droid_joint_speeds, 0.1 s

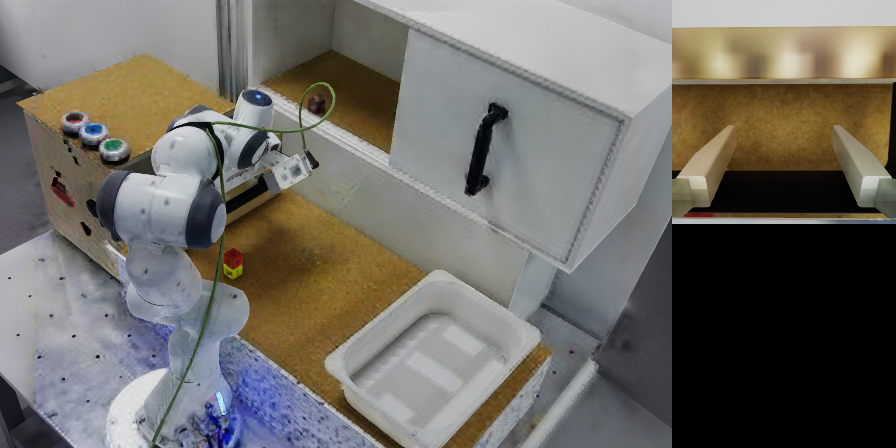R joints 32 -28 -3 -148 12 124 -22, 332 227 116, -2 22 -98, 100 2 -1, 80. Camera -619 -875 1287, 59 48 -65, 67 -74 7

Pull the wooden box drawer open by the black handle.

[0.00, -0.01, -0.01, -0.01, -0.01, -0.01, 0.00, 0.00]
